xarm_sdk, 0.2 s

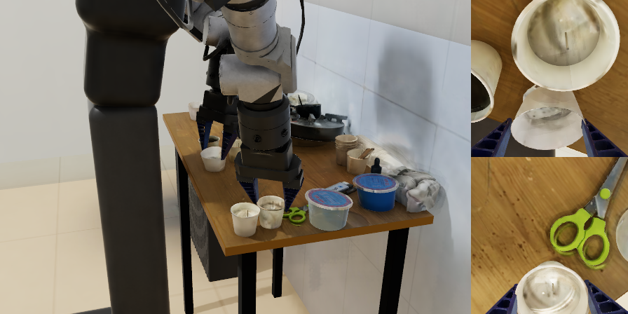R 191 -293 41, 19 28 -94, 82 -57 0, 56. L 149 -2 39, -15 -8 -98, 50 -87 -1, 62. Camera -120 -1130 512, 25 89 -39, 96 -28 0
right.set_servo_cartesian([191.5, -293.3, 41.0, 179.8, -19.7, 55.3])
right.set_gripper_position(462)
left.set_servo_cartesian([148.9, -1.9, 39.5, -179.7, 10.1, 30.1])
left.set_gripper_position(511)

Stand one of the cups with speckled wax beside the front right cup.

right.set_servo_cartesian([191.3, -293.1, 40.7, 179.8, -19.6, 55.3])
right.set_gripper_position(564)
left.set_servo_cartesian([149.2, -2.1, 39.3, -179.8, 10.1, 30.0])
left.set_gripper_position(405)
